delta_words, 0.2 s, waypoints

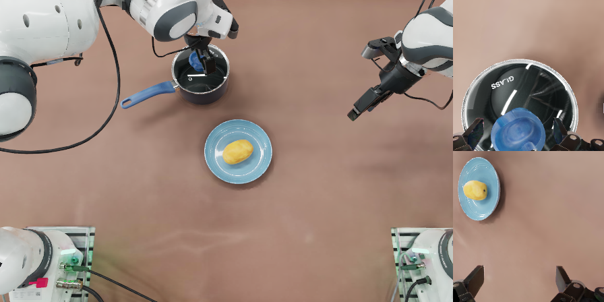R 332 865 391, -41 86 -29, 70 50 50, 86. L -82 925 584, 0 100 0, 46 0 -89, 85. Camera 1049, -1 95 32, 100 1 0

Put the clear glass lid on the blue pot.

R right 0 tipaway 0 open 1 L up 34 tipaway 0 open 1
